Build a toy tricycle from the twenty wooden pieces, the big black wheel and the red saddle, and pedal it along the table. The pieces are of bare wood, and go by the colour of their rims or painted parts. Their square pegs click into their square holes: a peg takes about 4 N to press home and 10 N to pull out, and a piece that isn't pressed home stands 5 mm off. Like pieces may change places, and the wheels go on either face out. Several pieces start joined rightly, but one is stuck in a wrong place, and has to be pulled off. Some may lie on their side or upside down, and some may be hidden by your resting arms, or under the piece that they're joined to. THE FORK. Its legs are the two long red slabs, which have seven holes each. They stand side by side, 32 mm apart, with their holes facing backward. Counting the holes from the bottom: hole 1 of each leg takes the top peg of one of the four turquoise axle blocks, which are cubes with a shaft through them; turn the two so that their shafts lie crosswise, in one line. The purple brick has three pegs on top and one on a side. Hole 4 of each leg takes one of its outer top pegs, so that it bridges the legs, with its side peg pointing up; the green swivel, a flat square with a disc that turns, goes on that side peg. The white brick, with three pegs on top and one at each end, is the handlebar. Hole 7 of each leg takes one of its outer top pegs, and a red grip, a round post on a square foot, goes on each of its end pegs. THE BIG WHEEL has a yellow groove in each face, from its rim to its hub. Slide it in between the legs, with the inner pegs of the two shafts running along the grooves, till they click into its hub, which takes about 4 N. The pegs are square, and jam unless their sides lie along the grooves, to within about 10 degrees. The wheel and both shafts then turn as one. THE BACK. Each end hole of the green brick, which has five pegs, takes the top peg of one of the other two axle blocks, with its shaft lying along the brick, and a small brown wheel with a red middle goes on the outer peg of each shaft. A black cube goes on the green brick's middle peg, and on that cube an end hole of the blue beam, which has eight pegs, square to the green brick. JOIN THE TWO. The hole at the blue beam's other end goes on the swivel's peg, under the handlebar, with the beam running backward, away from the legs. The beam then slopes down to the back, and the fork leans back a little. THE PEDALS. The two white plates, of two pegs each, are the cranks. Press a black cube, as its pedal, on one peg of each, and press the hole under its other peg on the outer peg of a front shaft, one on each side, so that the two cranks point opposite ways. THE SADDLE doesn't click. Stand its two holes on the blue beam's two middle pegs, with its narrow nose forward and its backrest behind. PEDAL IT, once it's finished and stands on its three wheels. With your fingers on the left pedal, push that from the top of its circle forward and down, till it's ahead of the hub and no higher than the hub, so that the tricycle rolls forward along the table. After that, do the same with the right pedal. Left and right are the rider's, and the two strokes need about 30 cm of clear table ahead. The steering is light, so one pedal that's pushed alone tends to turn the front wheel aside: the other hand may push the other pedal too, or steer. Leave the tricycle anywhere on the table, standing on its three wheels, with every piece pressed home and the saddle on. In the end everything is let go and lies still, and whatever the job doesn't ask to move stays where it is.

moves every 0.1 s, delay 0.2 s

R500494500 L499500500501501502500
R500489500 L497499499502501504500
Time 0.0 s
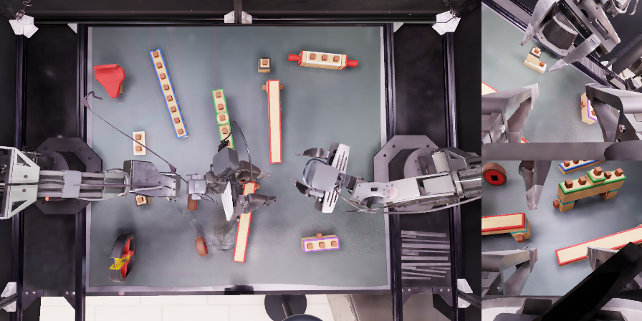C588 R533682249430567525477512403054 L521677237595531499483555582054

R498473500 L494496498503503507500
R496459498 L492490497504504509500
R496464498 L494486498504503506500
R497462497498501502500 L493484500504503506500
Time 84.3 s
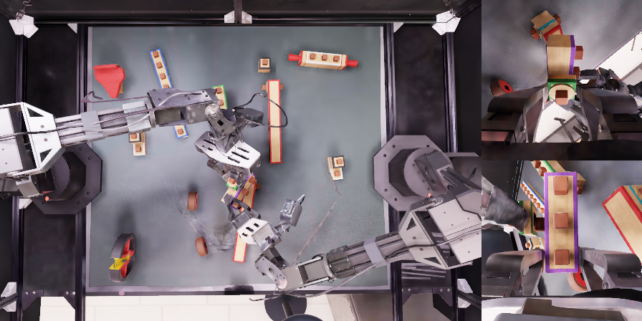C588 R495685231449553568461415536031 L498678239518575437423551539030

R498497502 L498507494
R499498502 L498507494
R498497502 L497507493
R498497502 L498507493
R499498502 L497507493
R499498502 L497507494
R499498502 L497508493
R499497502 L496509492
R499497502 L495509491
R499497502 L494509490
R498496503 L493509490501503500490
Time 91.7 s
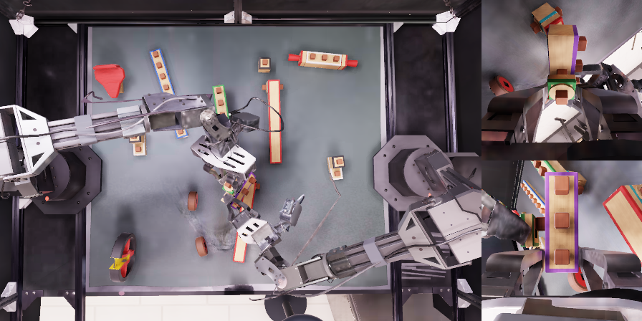C588 R495685231449552569461415536031 L496679236518575437423551539030

L506505503
R499499498 L506504503
L507504503
R499499498 L507504503
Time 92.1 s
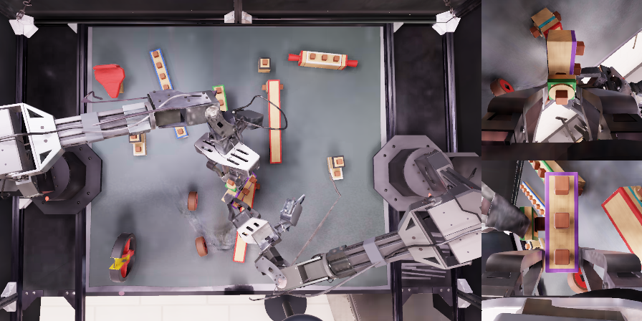C588 R496685231450553569461415537031 L498679238517575436423551540030

R499499498 L506505503
R498498498 L504505501
R499499497 L502506500
R499499497 L501506500
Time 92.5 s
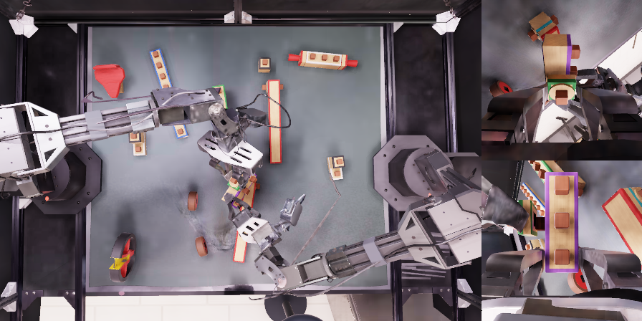C588 R496685232450553569461415537031 L499678239517575436424551540030

R499499497 L501506500
R499499497 L501506499
R499499497 L501506499
R499499497 L501507500
R499499497 L501506499
R499499497 L501506500
R499499498 L501506499
R499499498 L501506500
R499499498 L499507499
R500499498 L496508499
R499499498 L494509498
R499499498 L493510497
R500499498 L492509497
L490510497
L489511496
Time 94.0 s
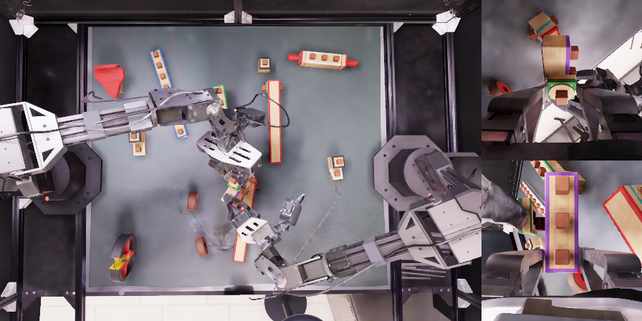C588 R495685231450553568461415537031 L499678239518575436424552539030

L488512496501502502490
L490511497501502502490
L492510496501502502490
L493510496501502502490
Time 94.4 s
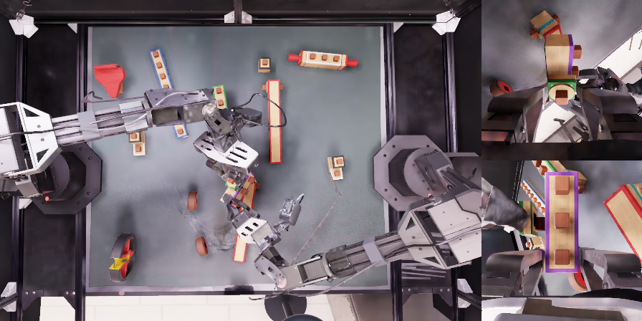C588 R495685231449552568461415536031 L498678239519575436424552538030

L493510496501502502490
L494509496501502502490
L494509496501502502490
L495509496
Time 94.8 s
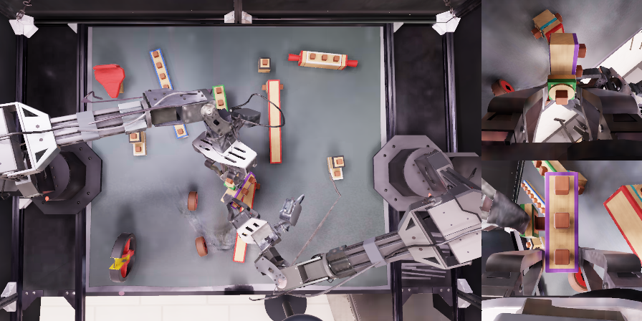C588 R495685231449552569461415536031 L497679239519575436424552538030

L495509496
L494509496501502502490
L495508495501502502490
L497506494
L498505492
L500503491
L501501491
L502501490
L504500489
L504499488
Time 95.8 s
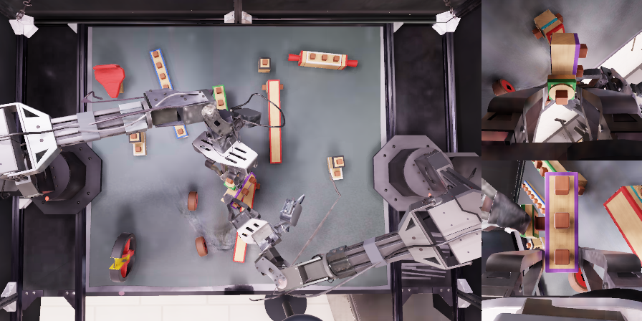C588 R495685231449552569461415536031 L497679239518576437423551539030

L502501490
L502501491
L501501491
L501502492
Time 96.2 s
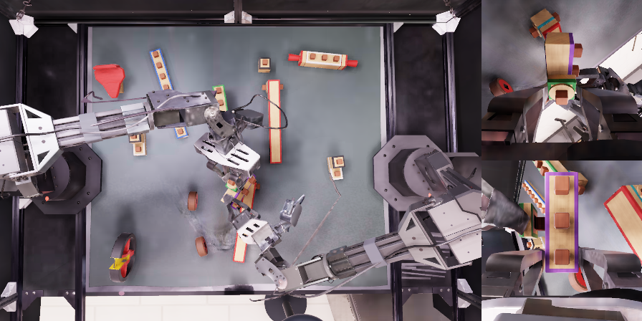C588 R495685231449552569461415535031 L498678238517576437423550539030

L500502492
L500502493
L500502493
L500502493
L500502493
L500501493
L500501493
L500501495
R500499502 L500501495
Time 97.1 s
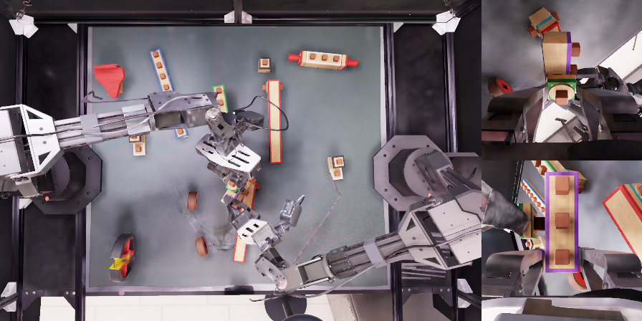C588 R495685231449552568461415536031 L498678237517576437423550540030

R500499502 L500501495
R500499502 L498502496
R500499502 L496504496
R500499502 L494505497
R500499502 L493506497
R499498502 L491507499
R499498502 L489508500
R500498502 L489508500
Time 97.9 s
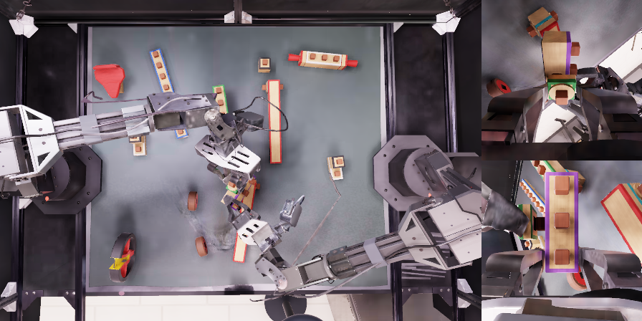C588 R495685231449553568461415536031 L498678237518576437424551539030

R500498503 L488509501
R500498502 L489509501
R500498502 L491508501
R500498502 L493506502
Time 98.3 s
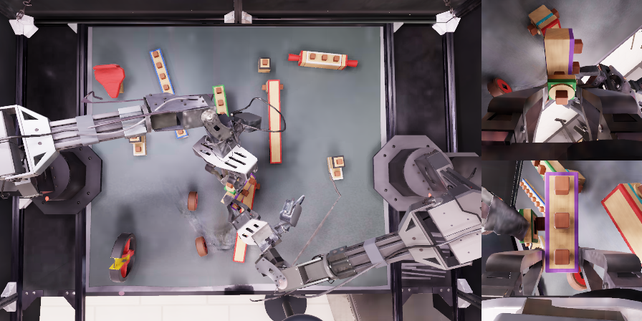C588 R495685231449553568461415536031 L497679236518575437424552539030

R499498502 L494506501
R500498503 L494506501
R499498502 L494506502
R499497502 L494506502
R499498502 L494507502
R500498503 L496506503
R499498502 L498506503
R499498502 L500505504
R499498502 L502505505
R499498501 L504505505
R498497502 L505505506
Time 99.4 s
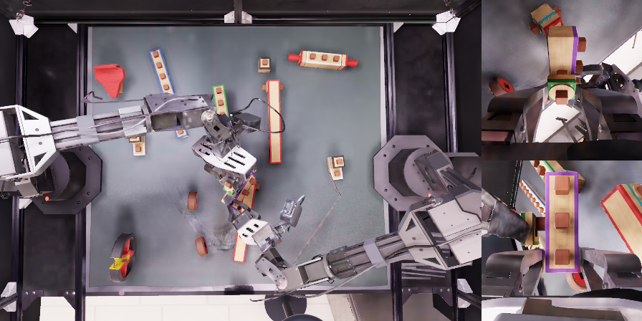C588 R496685231449553568461415537031 L497679236517575436424551540030

R498497502 L506504506
R497497501 L506504506
R497496501 L505503505
R496496501 L503503505
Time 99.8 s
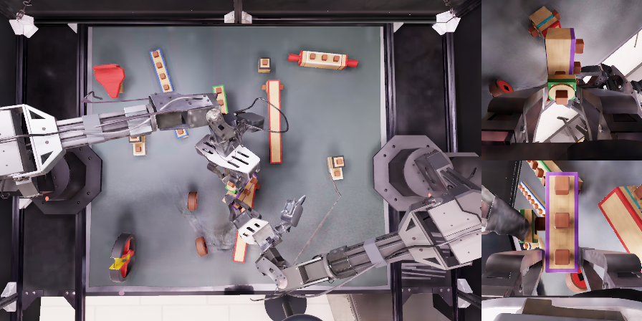C588 R496686231450553568461416537031 L498679237516575436424551541030

R496496501 L502504504
R496496501 L501504504
R496496501 L502504504
R496496501 L501504504
R496496501 L501504504
R495495501 L501504504
R496496501 L501504505
R496496501 L499505506
R496496501 L497506506
R496496500 L495507506
R495495500 L494507507
R496496501 L492508508
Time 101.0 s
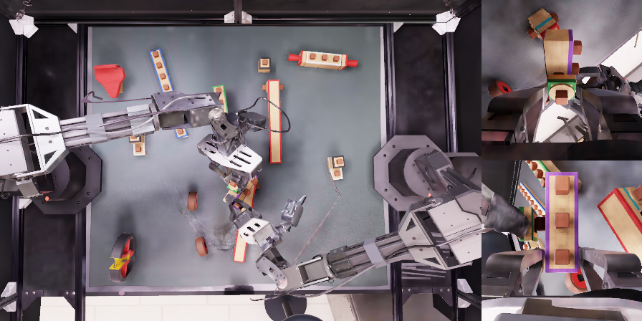C588 R496686231451553569461416537031 L499679237516575436424551541030

R496495501 L490509509
R496495500 L490510509
R497495500 L489510509
R497495499 L490510509
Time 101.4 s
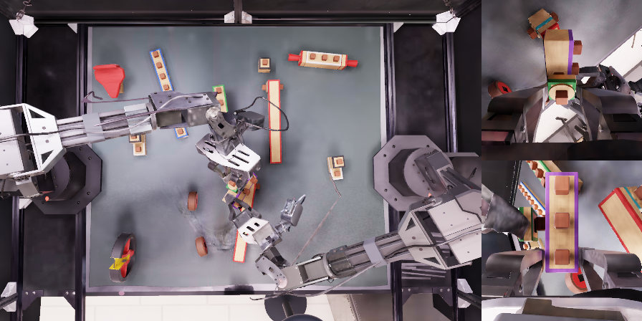C588 R496686231450553568461416537031 L498679237518575436425552540030

R498496499 L492509506
R498496499 L493508507
R497496498 L493508506
R498496499 L493508507
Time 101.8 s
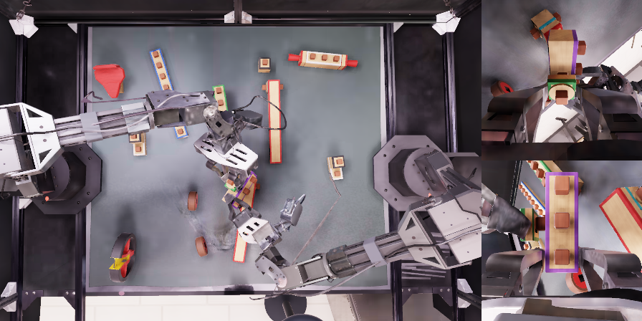C588 R496686231450553569461416537031 L498680238518575436425552540030

R498496499 L493508507
R498497499 L493508506
R498496499 L493508507
R498497499 L493508506
R498497499 L493508507
R498497499 L493509506
R498497498 L493508506
R498497499 L493506506
R498497499 L493503507
R498498499 L493502506
R499498499 L494499507
R499498499 L495497506
L496495507
L496493506
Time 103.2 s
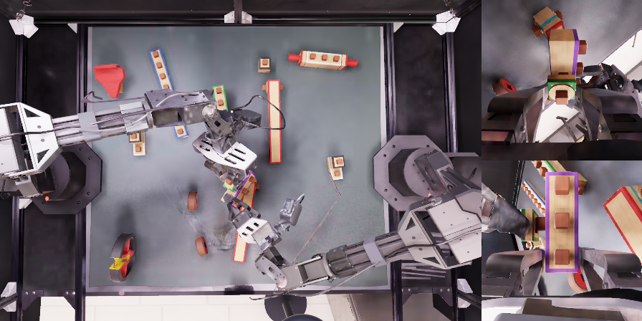C588 R495685232449552569461415535031 L497679238517575436424551540030

L497491507
R502502499 L498492506
R502503498 L498494506
R502504499 L498495506
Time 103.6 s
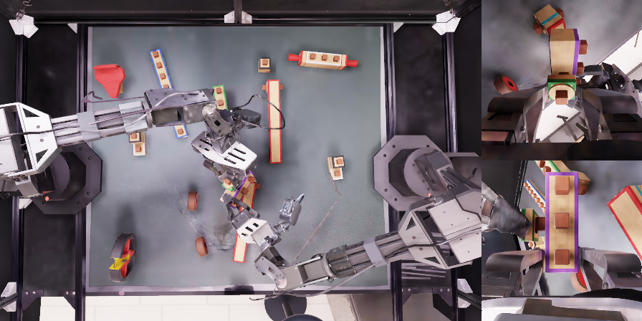C588 R495684232449551569462414535031 L496678238515575436424550541030

R502504498 L498496506
R502504498 L498495506
R502504498 L498495506
R502504498 L498495506
R502504498 L498495506
R501504498 L499495506
R501504498 L499495506
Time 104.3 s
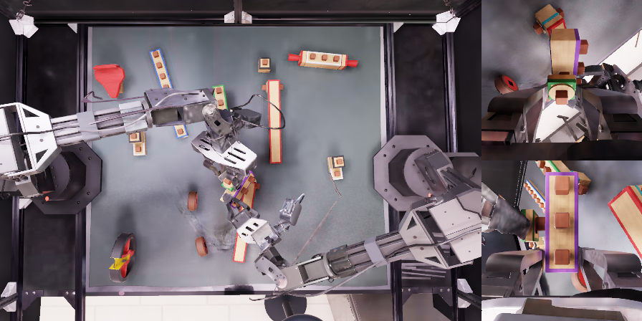C588 R495684232449551569462414535031 L496678238515575436424550541030

R500503498 L499495506
R501503498 L498495506
R501503498 L498495506
R501504499 L499494506
R501503498 L498495506
R501503498 L499495506
R501503498 L499495506
R501504498 L499495506
R501504498 L499494505
R501503499 L499495505
R501503498 L499495506
R501503498 L499494506
R501503498 L499495505
R501503498 L499496506
R500503498 L500494506
R500503499 L499497504
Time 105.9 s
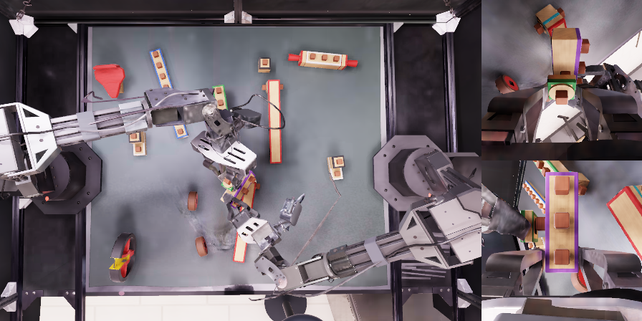C588 R495684232449552569462415536031 L496678238515576436424550541030

R500502500 L499497504
R500503500 L500496504
R500503499 L500495505
R500503500 L501494505
R500503499 L502492504
R500503500 L502494504
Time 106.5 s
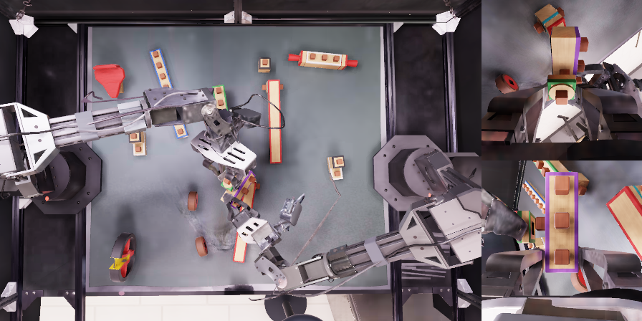C588 R495684232449552569462415536031 L496677238515576436424550541030

R500503499 L502495505
R500503500 L501496505
R500503499 L500496504
R500503499 L501496505
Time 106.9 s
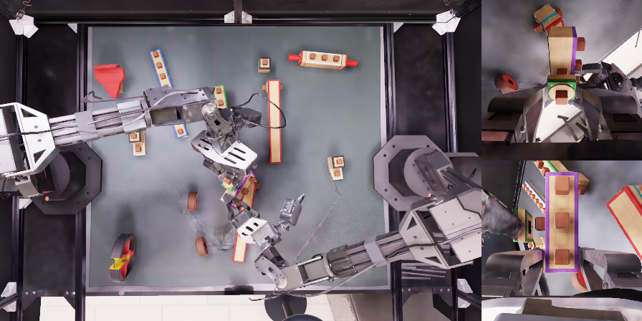C588 R495684232449552569462415536031 L496676238515576436424550541030

L501497504
R501502500 L500497504
R500503500 L500498504
R501502500 L500498504
L500498504
R500502500 L501497504
R501502500 L501498504
L500498502
L500498501
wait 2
